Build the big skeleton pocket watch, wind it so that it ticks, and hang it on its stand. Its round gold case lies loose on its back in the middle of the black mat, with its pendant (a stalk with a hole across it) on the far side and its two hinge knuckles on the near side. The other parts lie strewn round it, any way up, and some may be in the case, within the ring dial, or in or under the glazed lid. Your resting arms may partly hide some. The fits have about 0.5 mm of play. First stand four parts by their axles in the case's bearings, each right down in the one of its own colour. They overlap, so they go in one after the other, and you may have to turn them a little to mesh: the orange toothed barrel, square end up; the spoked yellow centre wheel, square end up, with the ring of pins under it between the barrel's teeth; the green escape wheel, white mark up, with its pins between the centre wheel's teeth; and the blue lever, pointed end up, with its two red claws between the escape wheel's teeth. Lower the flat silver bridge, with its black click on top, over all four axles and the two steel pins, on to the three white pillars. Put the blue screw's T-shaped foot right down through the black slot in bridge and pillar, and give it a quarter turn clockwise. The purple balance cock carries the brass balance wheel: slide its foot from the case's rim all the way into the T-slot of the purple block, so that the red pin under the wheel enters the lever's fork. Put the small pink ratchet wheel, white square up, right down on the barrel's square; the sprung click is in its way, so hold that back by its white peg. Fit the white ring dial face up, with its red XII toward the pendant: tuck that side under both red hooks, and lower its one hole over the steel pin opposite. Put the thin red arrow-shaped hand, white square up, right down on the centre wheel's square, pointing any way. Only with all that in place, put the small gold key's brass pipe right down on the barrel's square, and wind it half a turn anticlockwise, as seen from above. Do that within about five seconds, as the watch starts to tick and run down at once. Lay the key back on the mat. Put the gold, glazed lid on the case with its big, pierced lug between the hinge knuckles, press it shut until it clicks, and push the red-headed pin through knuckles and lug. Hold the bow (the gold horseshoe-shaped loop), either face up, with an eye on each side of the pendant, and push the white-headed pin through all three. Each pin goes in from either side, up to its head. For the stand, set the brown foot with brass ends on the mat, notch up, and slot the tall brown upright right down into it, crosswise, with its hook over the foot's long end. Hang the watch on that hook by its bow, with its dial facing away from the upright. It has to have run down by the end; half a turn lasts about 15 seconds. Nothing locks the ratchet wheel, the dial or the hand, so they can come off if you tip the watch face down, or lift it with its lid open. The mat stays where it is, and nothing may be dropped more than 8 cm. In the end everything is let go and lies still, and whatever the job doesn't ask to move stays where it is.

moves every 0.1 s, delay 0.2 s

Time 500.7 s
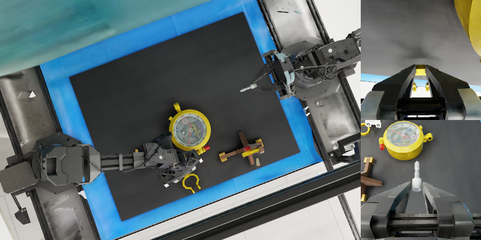C586 R556790299424558470463499593013 L505832227519595474581499559013

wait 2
R494506494499496496490
R489514487500492492490
R483521482496492487490
R483523475493489483490
R480522473489489485490 L505488503500500499490
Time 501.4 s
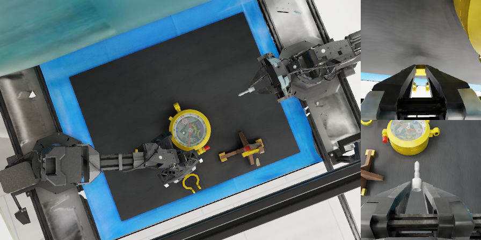C586 R554796295433566465453500588013 L505831227520595474581499559013

R476519474485490487490 L509475507500501498490
R468515477482493492490 L509466526499501499490
R462512480480496496490 L508464545498501501490
R452511489480502502490 L505470564497502501490
R446511497481506506490 L501476574496502501490
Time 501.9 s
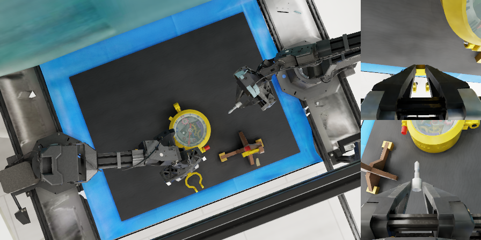C586 R544809284455569444439522576013 L507821233520594473582500558013

R439517512485512510490 L495486576495503501490
R436521523489515514490 L491495576495503501490
R443523530494517514490 L486501574494503500490
R452523533497517512490 L483505573493503499490
R468518526499513509490 L478510572493504497490
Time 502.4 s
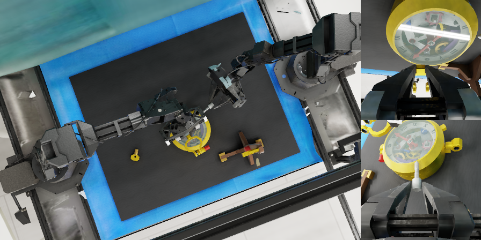C586 R521821289441553440445527579013 L505813266519592467584502554013

R480512519500509507490 L474513570493504496490
R491503510499505505490 L471520567493503495490
R497497505499503504490 L468525563492503495490
R498492502499502504490 L472532549493502495490
R498491501499501503490 L475536536495501495490
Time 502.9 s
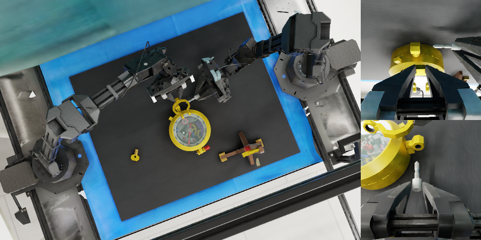C586 R513830295432551448453524585013 L495817294522588458587501548013

R499491500499500503490 L483535516496501498490
R500492499499499503490 L488534502496501500490
R500491499499500503490 L494522496497501501490
R500491500499500503490 L498512497
R499492501499500503490 L499506498
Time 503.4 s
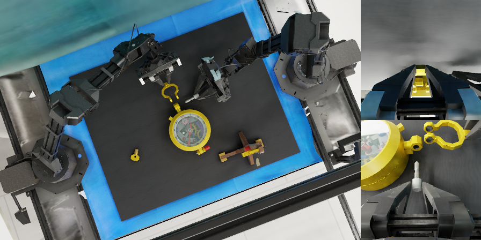C586 R513830296431551448454524585013 L486829306526585454588499547013

R499492500 L499506498
R499494501 L499505498
R500496501 L499504498
R500498501 L499503499
L499502499
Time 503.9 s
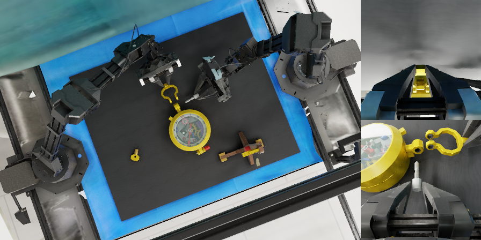C586 R513828296430549448453524585013 L486831306525585453588500547013

L499502499
hold
hold
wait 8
L499505497500499500490
L497510493499498501490
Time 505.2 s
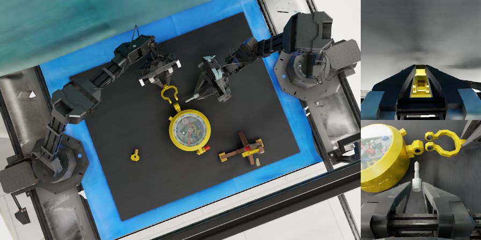C586 R513828296430548448453523585013 L486831306525584452588500547013

L500505496500499500490
L503499501
L504497502
L504497502
L504498502
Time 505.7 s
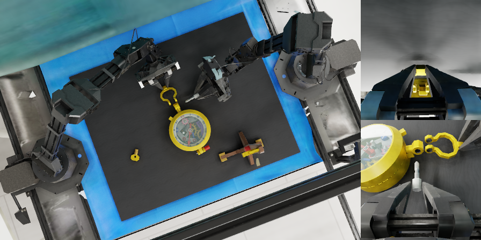C586 R513828296430548448453523585013 L485833304525584452588501548013

L504498501
L504498501
L503499501
L502500500
hold
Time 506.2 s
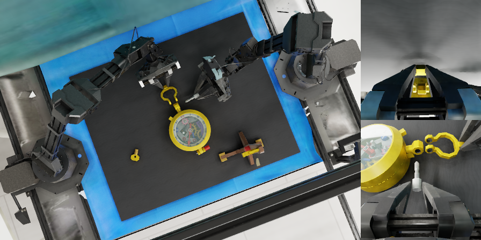C586 R513828296430548448453523585013 L486833305525584452588501548013

hold
L499502496500499499490
L498504494500497498490
L499501495
L501495500502500498490
L501492501
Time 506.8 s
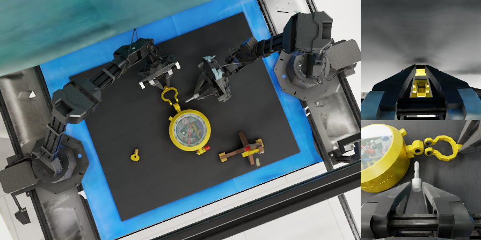C586 R513828296430548448453523585013 L486835304527584452586500550013

L501492501
L501492501
L501492501
L500493501
L500492501
L500495500
L500497499
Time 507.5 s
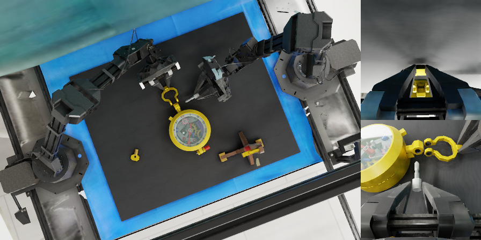C586 R513828296430548448453523585013 L486834304528584453587499550013

hold
hold
hold
hold
hold
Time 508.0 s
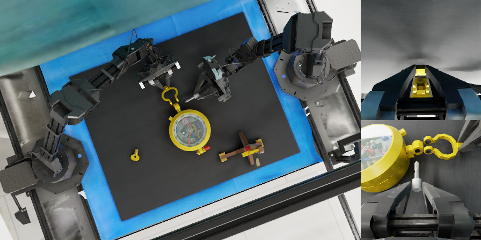C586 R513828296430548448453523585013 L486833304529584454587498550013

L500501501
L502500502500499499490
L501500501
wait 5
L502500498
L502500496499501500490
L502500496
L503501495
L504501494499501501490
